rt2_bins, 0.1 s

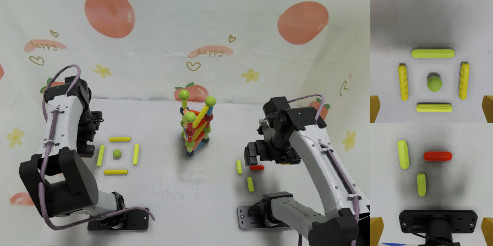R 142 -235 152, -1 0 -100, 1 -100 0, 93. L 234 342 152, -1 17 -99, 100 0 -1, 93. Camera -124 20 829, 52 0 -85, -1 -100 -1

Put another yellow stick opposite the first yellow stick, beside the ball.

1 128 128 128 128 128 128 2 128 128 128 128 128 128 1
